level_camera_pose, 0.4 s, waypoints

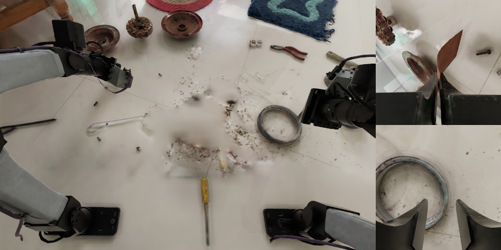R 383 481 243, 13 81 57, 98 0 -21, 41. L -294 472 463, 25 75 62, -35 66 -66, 3. Camera 551, 0 91 41, 100 0 0
R596620311513581557598500479041 L427618366525575562465566434003

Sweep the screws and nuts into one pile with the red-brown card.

R596620311513581557598500479040 L421622358517577561465563431000
